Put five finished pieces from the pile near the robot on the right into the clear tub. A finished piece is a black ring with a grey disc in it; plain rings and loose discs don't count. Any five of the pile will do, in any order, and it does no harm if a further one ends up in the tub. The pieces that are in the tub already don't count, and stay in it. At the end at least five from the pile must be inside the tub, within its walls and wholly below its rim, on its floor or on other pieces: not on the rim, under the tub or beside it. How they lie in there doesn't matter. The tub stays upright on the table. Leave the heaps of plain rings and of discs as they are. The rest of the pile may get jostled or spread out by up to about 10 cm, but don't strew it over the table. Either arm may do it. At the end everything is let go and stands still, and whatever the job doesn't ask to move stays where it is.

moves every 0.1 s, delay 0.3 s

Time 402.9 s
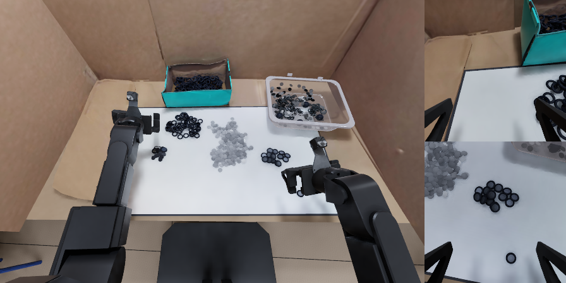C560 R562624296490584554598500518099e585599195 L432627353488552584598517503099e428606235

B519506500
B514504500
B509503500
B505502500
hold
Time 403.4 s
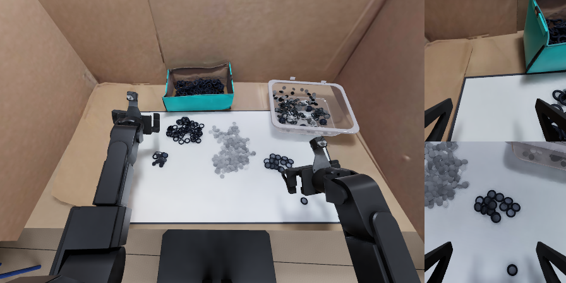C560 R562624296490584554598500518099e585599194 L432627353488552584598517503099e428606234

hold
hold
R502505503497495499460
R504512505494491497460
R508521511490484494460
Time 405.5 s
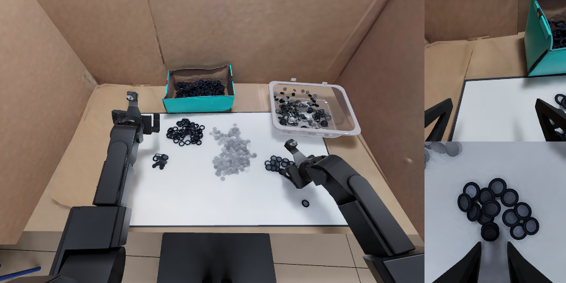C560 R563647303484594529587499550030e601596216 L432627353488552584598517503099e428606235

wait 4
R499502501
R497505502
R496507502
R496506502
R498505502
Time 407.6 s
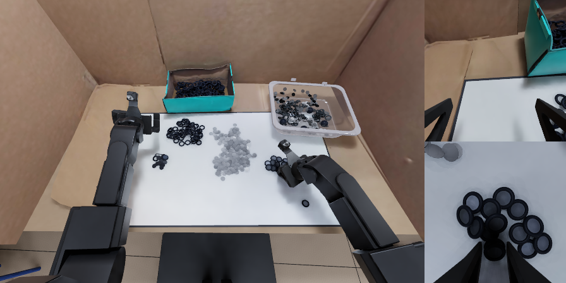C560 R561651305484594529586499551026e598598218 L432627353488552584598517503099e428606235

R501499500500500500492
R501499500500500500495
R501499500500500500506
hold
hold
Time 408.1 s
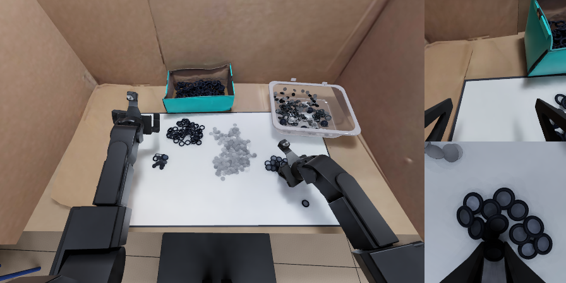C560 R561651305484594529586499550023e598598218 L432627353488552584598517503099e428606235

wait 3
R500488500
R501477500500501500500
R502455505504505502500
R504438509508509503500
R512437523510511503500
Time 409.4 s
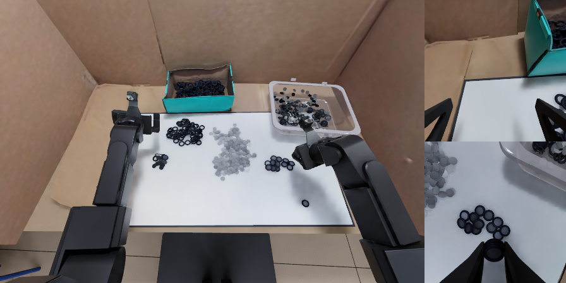C560 R568625318486589543595501530023e599598224 L432627353488552584598517503099e428606235

R543500554496514500500
R542498555495513500500
R539507550494512500500e505479552
R536518544493512499500e503478548
R528533527492510498500
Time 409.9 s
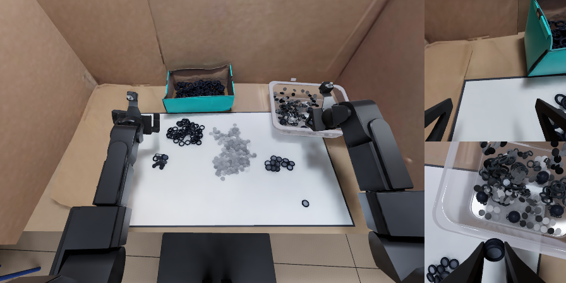C560 R587623346495589546600500510023e601594245 L432627353488552584598517503099e428606235

R522539516493510499500
R509539504494506500500
R498536500495503501500
R496524499497501501500
R498514499
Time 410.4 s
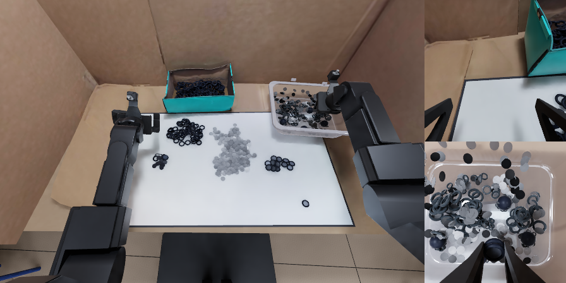C560 R601636361504592539600499491023e600588263 L432627353488552584598517503099e428606235

R499504500
R497500501
R496498502
R497498502
R496498501
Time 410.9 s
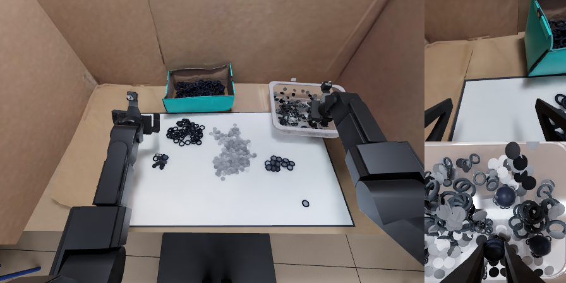C560 R601643360504593537599500489023e598588265 L432627353488552584598517503099e428606235

R496497501
R497497501
R498498501
hold
R499498501
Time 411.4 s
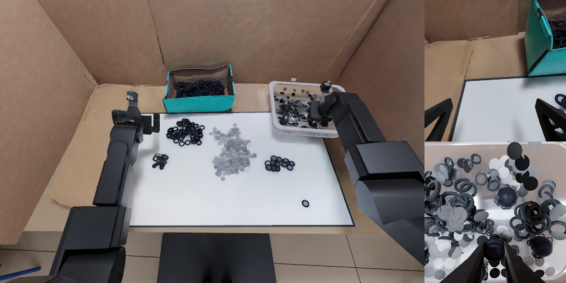C560 R600643361504593536599500490023e598588265 L432627353488552584598517503099e428606235

R500498501
R500498500
hold
R500498500500500500519
R500497500500500500519
R500488500500500500512
R500480500
R498462495504498499500
R496451487506496499500
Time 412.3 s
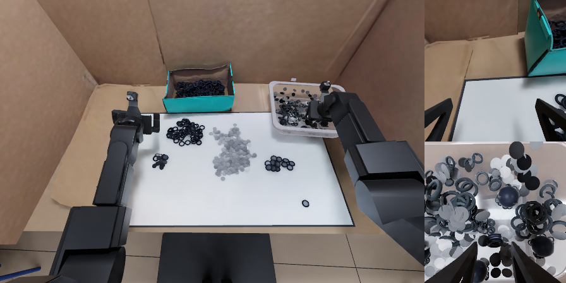C560 R599642360504594535600500490040e598588264 L432627353488552584598517503099e428606235

R490458468508495499500
R487473452507495499500
R477489442507494500500
R474494442507494500500
R473495442503494500500
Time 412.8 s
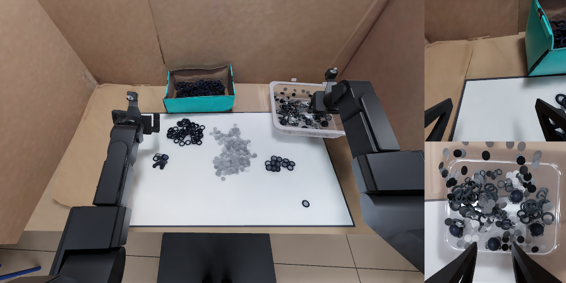C560 R591625351501590543600500498040e600591253 L432627353488552584598517503099e428606235

R472495443499494499500e508501454
R473497446496494499500e509496462
R470501445493491498500
R477516457493493498500
R480529469494494498500
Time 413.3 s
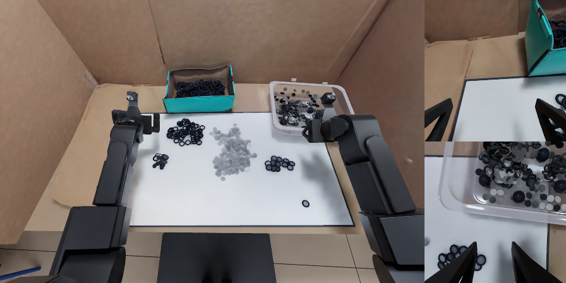C560 R576624324496590544600501507040e601597230 L432627353488552584598517503099e428606235

R488538485493496499500e502498497
R492544494493497500500e501498506
R500539500494498499500
R504528505496500499500
R503518506
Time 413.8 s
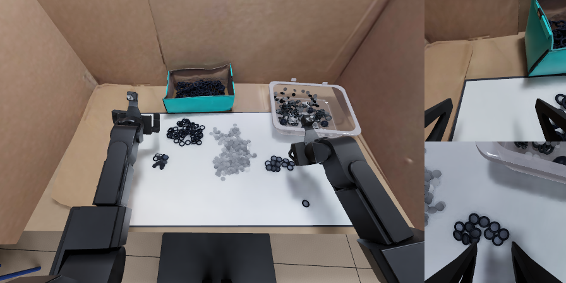C560 R567634313494593537599499517040e601597223 L432627353488552584598517503099e428606235

R500514503
R500509500
R501504499
hold
hold
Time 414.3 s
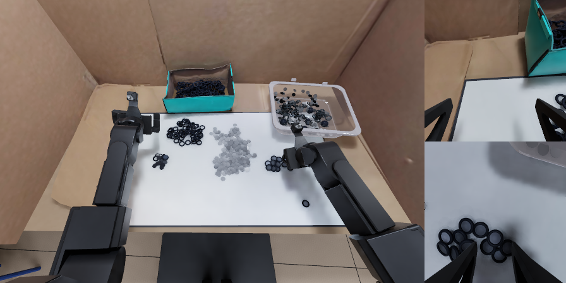C560 R567645315495594533598499518040e600598226 L432627353488552584598517503099e428606235

hold
R501504501
R501508502
R500509502
R499508501
R499507501
R500506501
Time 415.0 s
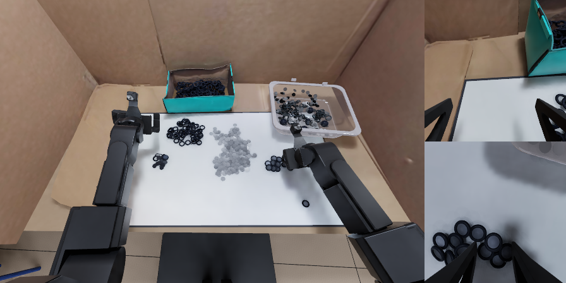C560 R567648316495594534598499517040e599598227 L432627353488552584598517503099e428606235

R500503501
hold
hold
hold
hold
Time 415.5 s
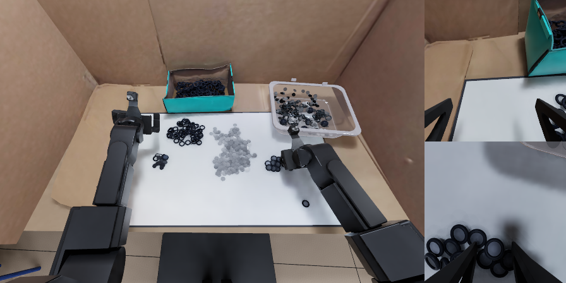C560 R567650316495594533598499517040e599598228 L432627353488552584598517503099e428606235

R500499500500500500495
R501499500500500500495
R501499500500500500492
R501499500500500500492
R501499500500500500492
R500499500500500500492
R500499500500500500492
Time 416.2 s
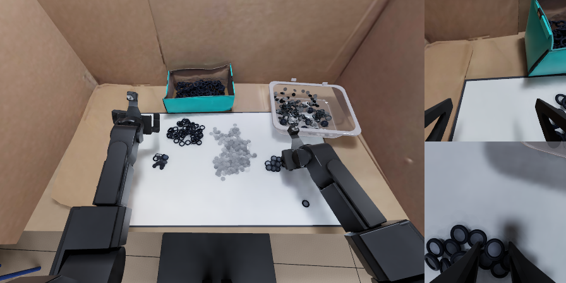C560 R567650316495594533598499517029e599598228 L432627353488552584598517503099e428606235

R500499500500500500492
R500499500500500500492
R500499500500500500495
R500498500500500500506
hold
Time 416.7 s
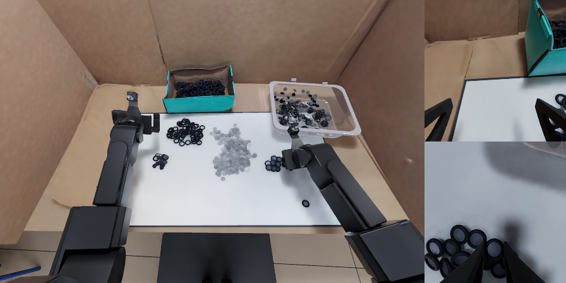C560 R567650316495594533598499517022e599598228 L432627353488552584598517503099e428606235

hold
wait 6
R500488500
R501478500501501501500
R503457505505503501500
R506442508508505501500
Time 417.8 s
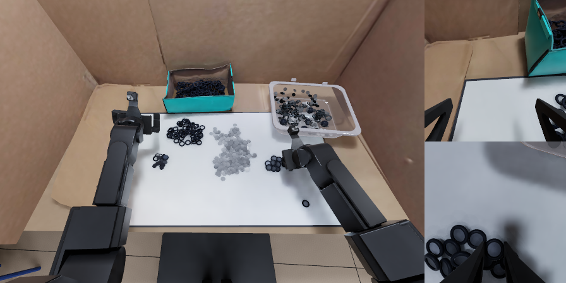C560 R567650316495595532598499517022e599598228 L432627353488552584598517503099e428606235

R517441524511505501500
R528448537511506500500
R539466550509507499500
R542483553508507500500e516484534
R546501550499509499500e514481541
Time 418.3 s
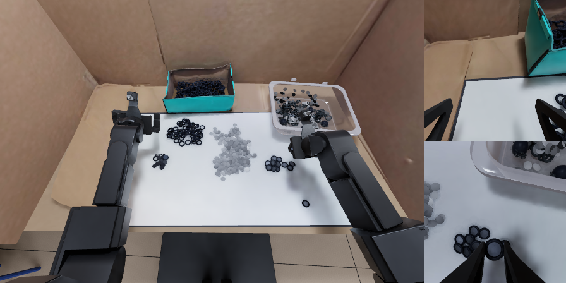C560 R570628324495590543599500510022e600596232 L432627353488552584598517503099e428606235

R549505549492508498500
R540512549492507500500
R539520543492508499500
R529537524491507500500
R520544514492506500500
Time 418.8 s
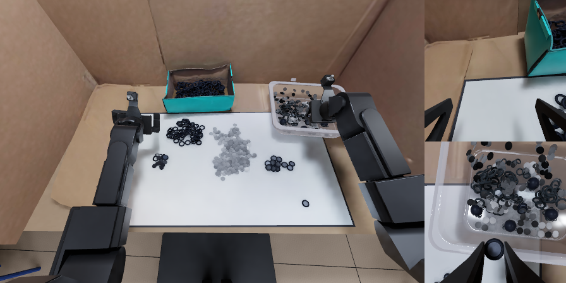C560 R586622349499588547600501500022e604591250 L432627353488552584598517503099e428606235

R506544502493504501500
R500538498494502501500
R500526497496501500500
R502517498
R500508499
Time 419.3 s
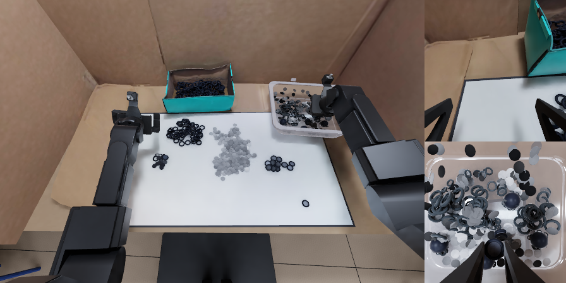C560 R597637361503592539600500491022e602586264 L432627353488552584598517503099e428606235

R499504499
hold
hold
R498501500
R498501500
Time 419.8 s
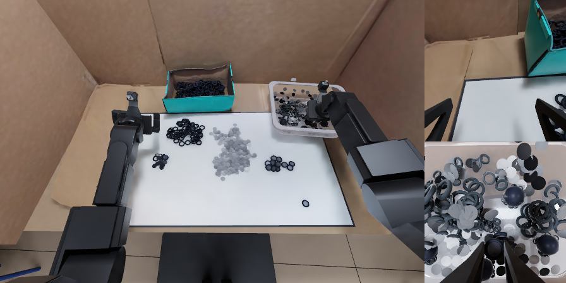C560 R598642360504593537600500490022e600586265 L432627353488552584598517503099e428606235

R498500500
hold
hold
hold
R500498499500500500519
R500497500500500500519
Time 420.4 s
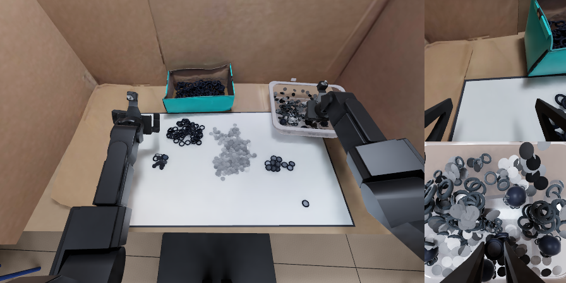C560 R597643361504593537600500490022e600586265 L432627353488552584598517503099e428606235

R500488500501500500512
R500480500
R497462494504505499500
R495451486505509499500
R483458468508509499500
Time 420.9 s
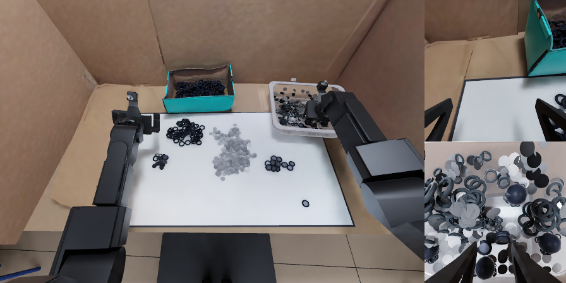C560 R596641360503593535600500491040e600587263 L432627353488552584598517503099e428606235

R478471453508511498500
R468488442507510499500
R461495444508509500500
R459498444504509503500
R463498443499510504500
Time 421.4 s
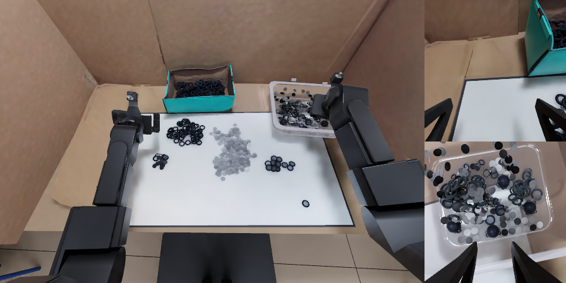C560 R590624345518589542595496468040e598594251 L432627353488552584598517503099e428606235

R464500445497511504500e481513470
R464504446495511506500e470515467
R473521457494509506500
R480537466494512508500e467511471
R499541482493510503500
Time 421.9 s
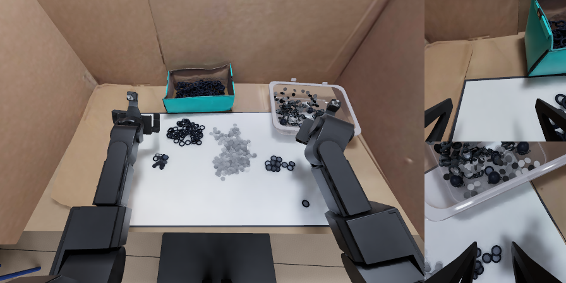C560 R574624318525590536585497448040e586603235 L432627353488552584598517503099e428606235

R509542492493508501500
R509537497495505502500
R507530499497502502500
R507520499498501501500
R505514498
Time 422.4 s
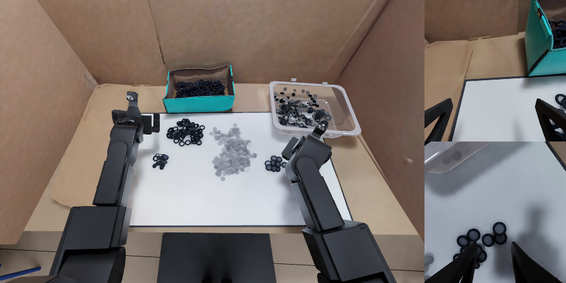C560 R570641312523593528577500437040e576608228 L432627353488552584598517503099e428606235

R502507498
R501503498
hold
hold
hold
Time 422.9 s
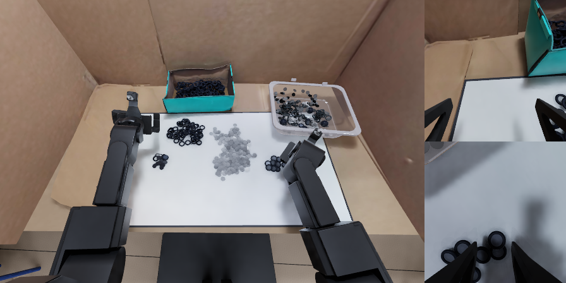C560 R572647312523594527577499437040e575608228 L432627353488552584598517503099e428606235

hold
hold
hold
hold
hold
R501503500
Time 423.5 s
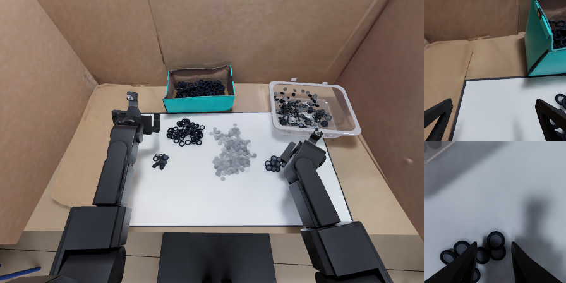C560 R572647312522594526577500436040e575608227 L432627353488552584598517503099e428606235

R503507501
R503508501
R503507501
R501505502
R501503502
R501500502
hold
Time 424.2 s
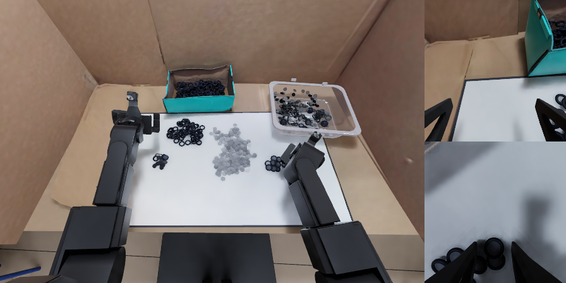C560 R573651313522594526577500436040e575608227 L432627353488552584598517503099e428606235

hold
hold
hold
hold
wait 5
R500499500499501500495
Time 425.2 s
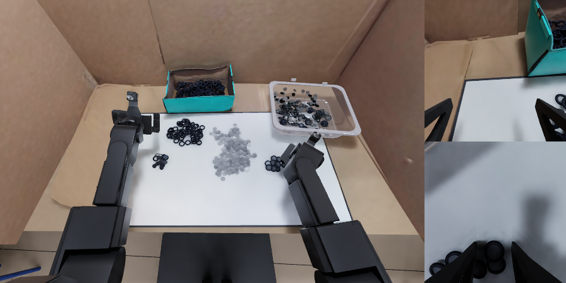C560 R573651313522594526577500436040e574608228 L432627353488552584598517503099e428606235

R500500500499501500495
R500499500500500500492
R501500498500500500492
R501499498500500500492
R500500498499500500492
R501499499500500500492
R500499499500500500492
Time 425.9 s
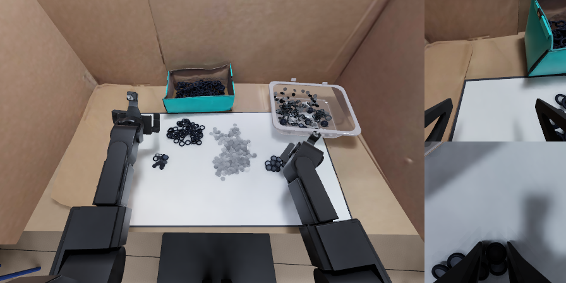C560 R573651314522594526577500436027e574608228 L432627353488552584598517503099e428606235

R501499499500500500495
R500498500500500500495
R500499499500500500506
R500499500
hold
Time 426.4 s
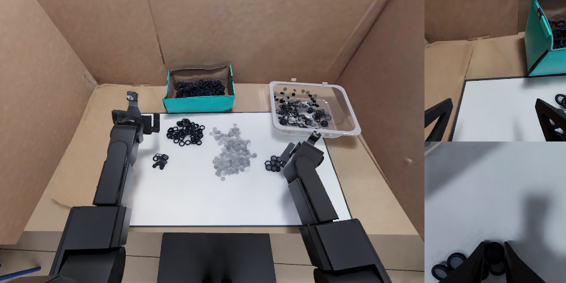C560 R573651314522594526577500436023e574608228 L432627353488552584598517503099e428606235

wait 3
R500488499
R500477499500499499500
R503456507505493497500
R506440512508488495500
R519438527511486493500
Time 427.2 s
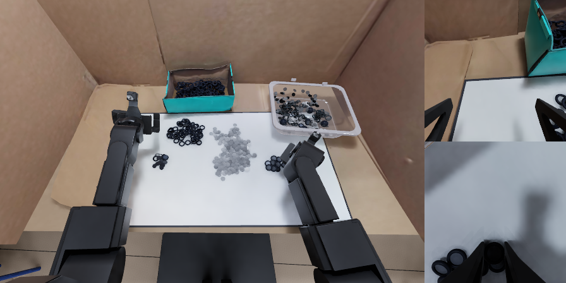C560 R572649313521595524576499435023e577607229 L432627353488552584598517503099e428606235

R522445541511485494500
R529460555510486495500
R533474562509486495500
R539490560501488496500
R541499558494489499500
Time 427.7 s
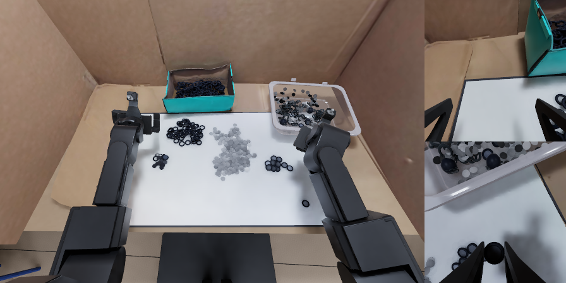C560 R577626326517589542591502458023e589602236 L432627353488552584598517503099e428606235

R543504557494491499500
R541512552494492499500
R531529533493493499500
R523538520493494499500
R513538507493495500500
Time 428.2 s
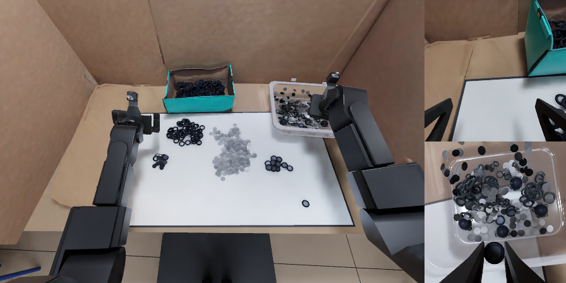C560 R592626356506590543598501483023e600591256 L432627353488552584598517503099e428606235

R511533501494498499500
R506519502
R502511503
R500503504
R498497504
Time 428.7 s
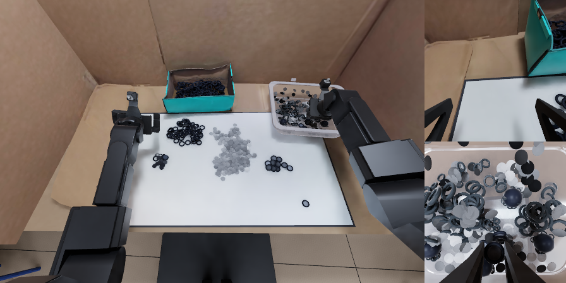C560 R599642360504593537599500490023e601586265 L432627353488552584598517503099e428606235

R496494506
R496494506
R496494506
R496494506
R496496505
R497498502
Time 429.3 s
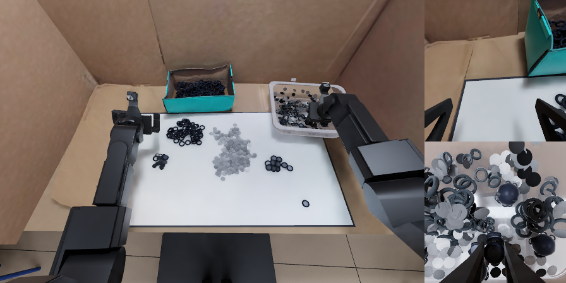C560 R600644360504593536599499490023e601586265 L432627353488552584598517503099e428606235

hold
hold
hold
R500498500500500500519
R500497500500500500519
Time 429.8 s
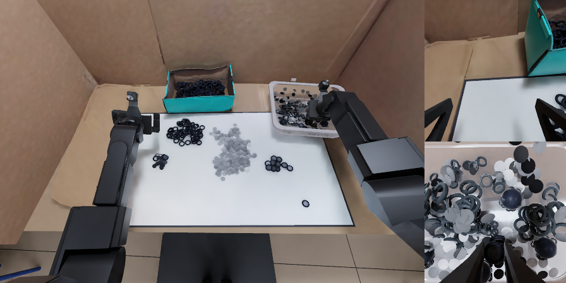C560 R599643361504593537600500490023e601585266 L432627353488552584598517503099e428606235

R500489500501499500512
R500481500
R499463494503491500500
R497450486505483501500
R499456466508480500500
